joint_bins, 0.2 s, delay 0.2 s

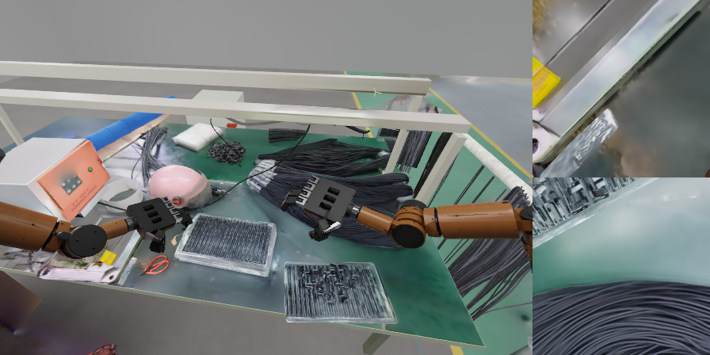R joints 148 -54 -1 69 -95 -33 -28, 628 -145 154, 14 4 -99, -93 -34 -15, 111, tips -94 -59 160, -148 -175 145, -124 -197 143, -38 -91 42, -19 -109 35. L joints -145 -45 16 81 55 -38 58, 651 393 24, -9 26 -96, 99 -7 -12, 111, tips -95 60 160, -151 176 136, -125 199 140, -36 90 43, -18 109 35. Torso joints 583. Base. Head 0 39. Camera 95 -1 787, 78 0 -63, 0 -100 0

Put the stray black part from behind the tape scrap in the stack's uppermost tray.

128 128 128 128 128 128 128 187 128 128 128 128 128 128 128 128 128 128 128 128 128 128 128 129 130 129 130 131 126 126 187 128 128 128 128 128 128 128 128 128 128 128 128 128 128 128 128 128 128 128 128 128
